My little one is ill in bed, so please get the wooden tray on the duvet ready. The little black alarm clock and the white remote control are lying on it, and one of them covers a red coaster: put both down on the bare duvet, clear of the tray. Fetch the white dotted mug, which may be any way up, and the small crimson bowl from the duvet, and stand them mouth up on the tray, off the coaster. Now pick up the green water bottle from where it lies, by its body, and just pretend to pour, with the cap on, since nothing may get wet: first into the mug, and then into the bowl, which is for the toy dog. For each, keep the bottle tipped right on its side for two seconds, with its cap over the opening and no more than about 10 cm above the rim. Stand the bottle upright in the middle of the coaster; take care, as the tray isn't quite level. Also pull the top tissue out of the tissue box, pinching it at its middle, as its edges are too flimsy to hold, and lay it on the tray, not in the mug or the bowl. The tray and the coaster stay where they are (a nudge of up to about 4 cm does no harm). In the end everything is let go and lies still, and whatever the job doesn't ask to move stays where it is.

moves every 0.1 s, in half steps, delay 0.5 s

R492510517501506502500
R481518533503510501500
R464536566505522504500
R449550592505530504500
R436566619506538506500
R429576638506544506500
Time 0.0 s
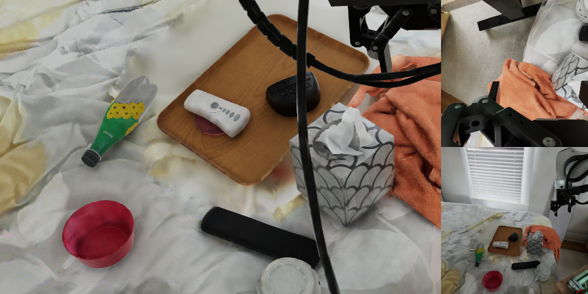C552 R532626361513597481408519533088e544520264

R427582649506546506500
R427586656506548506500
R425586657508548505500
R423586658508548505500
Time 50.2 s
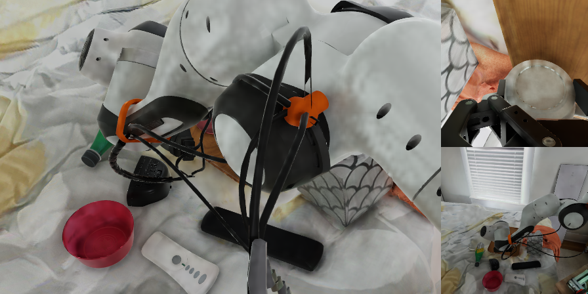C552 R480708419570571505448546572075e503600339

R498504501500500500513
R498504501500500500513
R498504501500500500508
R496504498
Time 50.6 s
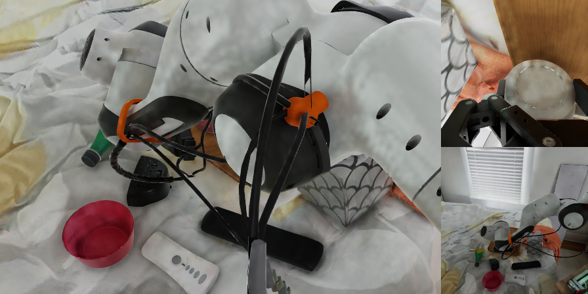C552 R480709419570571505448546572075e503600339

R496502498
R496502498
hold
hold
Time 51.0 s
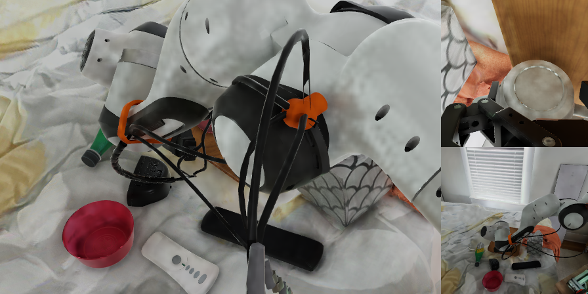C552 R480709420570571506447545572088e503600338

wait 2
R484484501
R468468499
R452430495496502505500
R441398493492504510500
R472384497480510527500
R509380504470516543500
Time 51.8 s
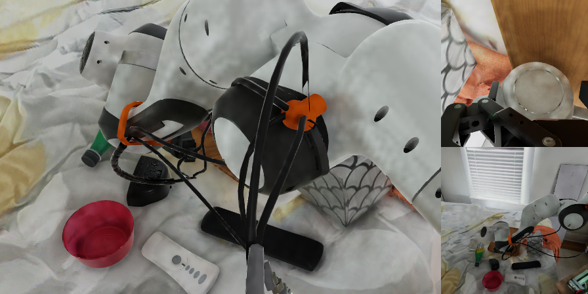C552 R480709420570571506447545572088e502601338

R549406509463520554500
R575436509461522561500
R581466505461520565500
R575486495464518566500
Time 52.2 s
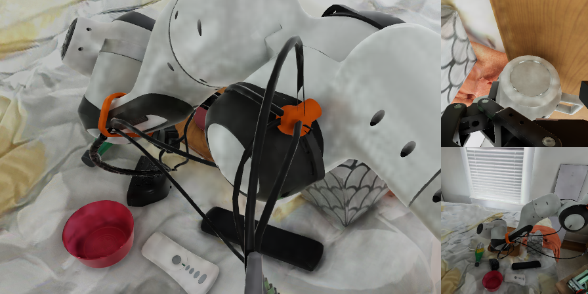C552 R472702420567574505446544572088e502599338

R566494488468518565500
R558494487471518566500
R552490488474516567500
R550486489475516568500
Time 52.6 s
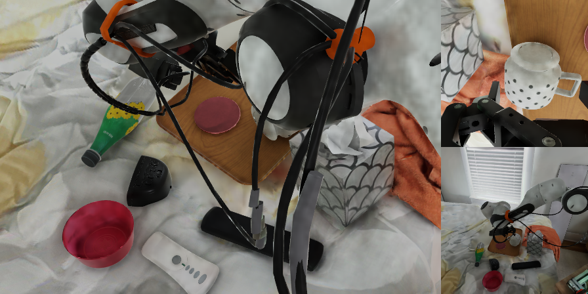C552 R477689425540590483441539570088e516586344

R548484493478518569500
R543484496479518571500
R540498500480518570500
R540512503481520571500
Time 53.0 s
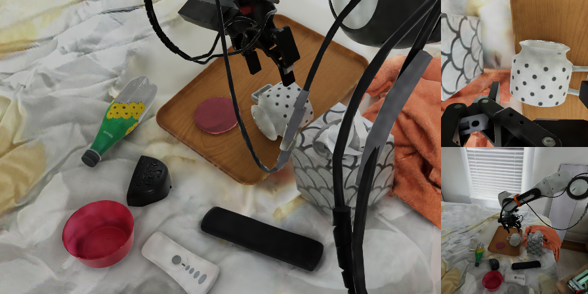C552 R486690426509594467437531571088e533581350

R534540502483516563500
R528564503487514554500
R509568499490508537500
R491564496493506523500
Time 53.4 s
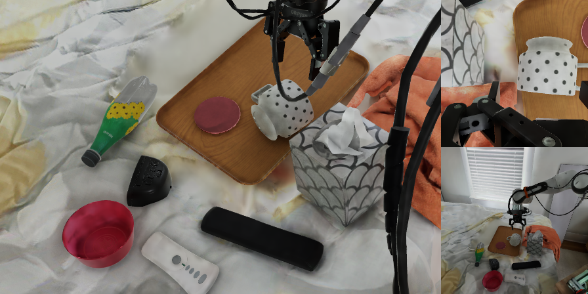C552 R496688428468584457435514575088e553583353

R478540495494502513500
R477518498496500505500
R485500502
R492490503
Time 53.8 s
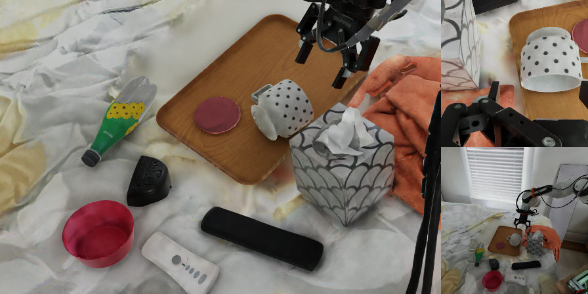C552 R503695428445570455439502579088e564592354

R496488500
R499488498
R500490496
R500490496
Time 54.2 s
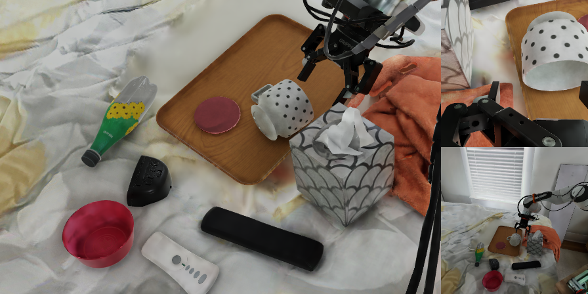C552 R501704427438565455441499580088e565602354

R500492496
R499494498
R499496498
hold
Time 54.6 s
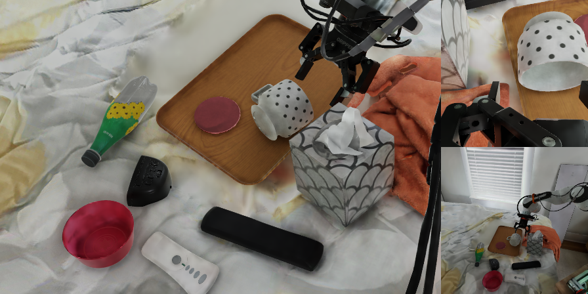C552 R500704427438565456440499580088e564602354

hold
hold
hold
hold
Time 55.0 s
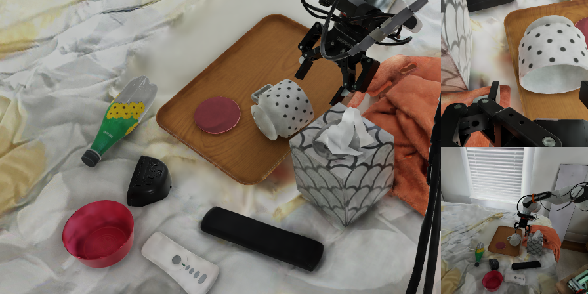C552 R500702427439564454440499580088e564602354

R504500495501500497460
R506502491504502495460
R508510479506504491460
R511516465509506485465
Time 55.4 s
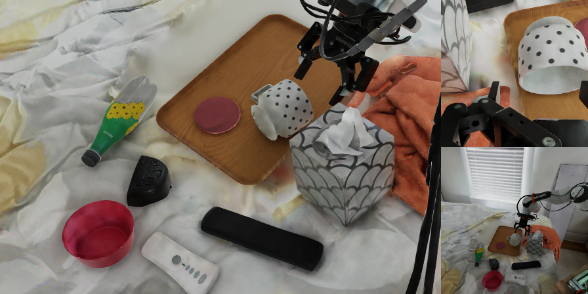C552 R500702427439564454440500580088e564602354

R504524455509504485475
R500532448507502486485
R500530452505500490495
R500528460504500491500
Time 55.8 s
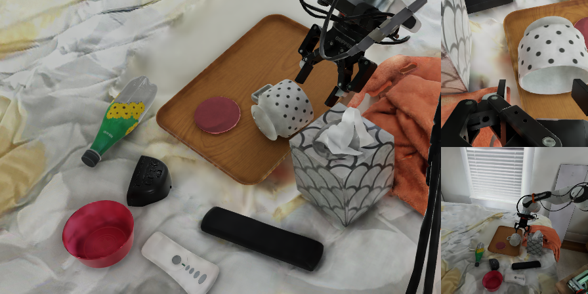C552 R500703427439565455441500580070e564602354

R505520471503500493500
R509514480504500495500
R511508488504500495500
R513504491504500495500
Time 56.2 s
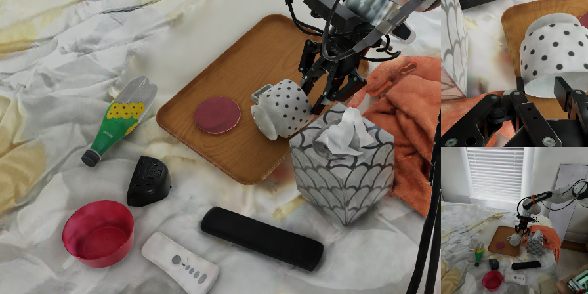C552 R497707423440569458443500582040e566596354

R513502491504500495500
R515502493504500495500
R513502491504500495500
R511500491
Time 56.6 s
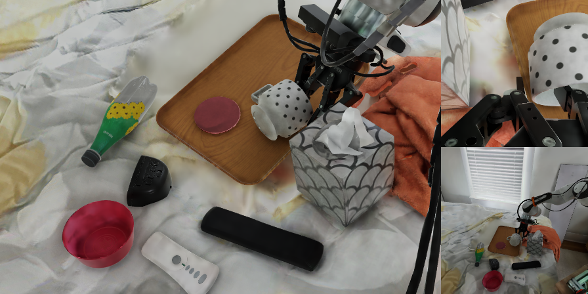C552 R495709420441569458443501582040e566595354

R508500490
R505500492
R501502497
hold
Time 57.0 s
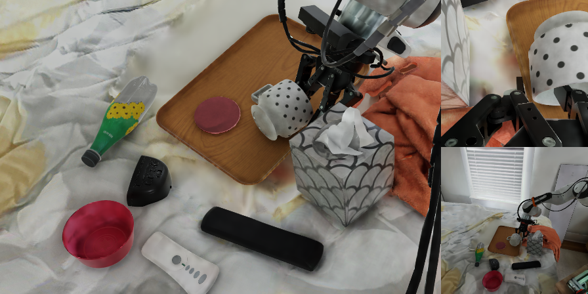C552 R496710420441570459443501583040e567594354

R498502504
R498502504
R498502504
R498502504
